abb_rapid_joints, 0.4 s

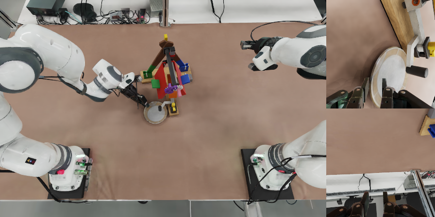R joints 49 -20 -43 -146 -113 175 -73, 526 -379 303, 75 17 -64, -16 98 8, 24. L joints -19 27 -19 -133 -71 141 61, 309 132 29, -34 -62 -71, -34 -62 71, 23. Camera -53 19 934, 35 1 -94, 0 -100 -1
T_ROB_R: MoveAbsJ [48.5,-19.6,-42.9,-145.5,-113.4,174.6,-72.8], vmax, fine, tool0;
T_ROB_R: g_MoveTo 23.8;
T_ROB_L: MoveAbsJ [-18.7,27.3,-18.6,-133.1,-71.2,141.2,60.6], vmax, fine, tool0;
T_ROB_L: g_MoveTo 22.6;

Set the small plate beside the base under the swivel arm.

T_ROB_R: g_MoveTo 23.9;
T_ROB_L: MoveAbsJ [-15.5,17.9,-14.8,-136.6,-64.0,133.5,55.9], vmax, fine, tool0;
T_ROB_L: g_MoveTo 40.2;
